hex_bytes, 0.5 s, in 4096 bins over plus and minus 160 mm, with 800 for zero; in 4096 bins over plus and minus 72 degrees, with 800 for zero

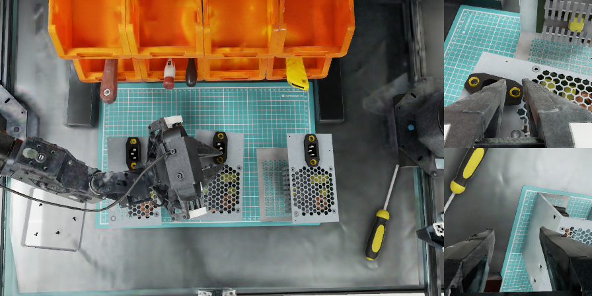R 321 574 -25, -34 93 -16, -89 -37 -26, 39. L 3 630 83, 76 59 25, 27 7 -96, 14. Camera 806, 2 99 16, 100 -2 0

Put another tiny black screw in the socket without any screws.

8008008008008008004C57E07FE729800800800C55
